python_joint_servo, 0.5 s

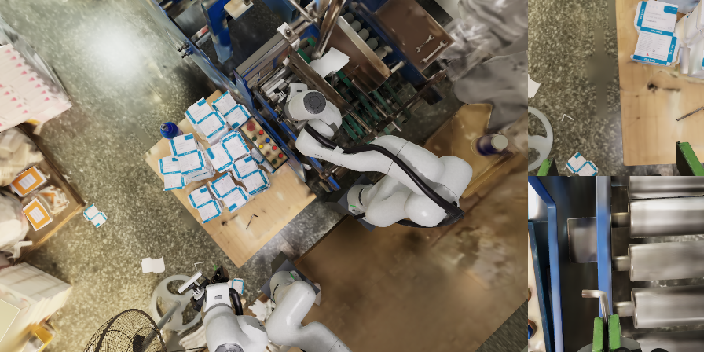R joints 9 -11 -5 -129 -4 135 9, 563 -273 341, 30 -1 -95, -2 -100 0, 5. L joints 6 -60 7 -148 2 116 14, 342 387 475, 46 1 -89, -3 -100 -3, 88. Camera 380 50 1466, 5 -6 -100, -74 -68 0
right.servo_j([0.155, -0.191, -0.085, -2.246, -0.067, 2.360, 0.155])
right.gripper.move(0.005)
left.servo_j([0.104, -1.047, 0.129, -2.584, 0.043, 2.019, 0.244])
left.gripper.move(0.088)

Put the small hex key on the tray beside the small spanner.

right.servo_j([0.134, -0.295, -0.090, -2.082, -0.069, 2.089, 0.175])
right.gripper.move(0.000)
